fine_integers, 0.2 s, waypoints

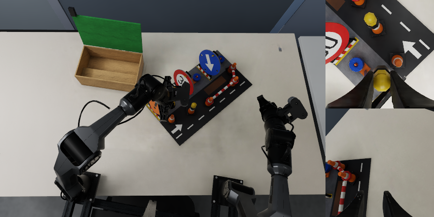R 309 -415 205, 69 -26 -68, -65 -63 -42, 21. L 319 -52 173, 8 -35 -93, -99 7 -12, 20. Camera 43 -14 970, 30 0 -95, 4 -100 1
30865,-41492,20483,-24714,12970,-12151,2067,31881,-5203,17259,19719,-21667,4739,2024

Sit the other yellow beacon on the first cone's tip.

30870,-41473,20489,-24726,12967,-12157,2018,30072,-5883,14835,18847,-22258,3719,0
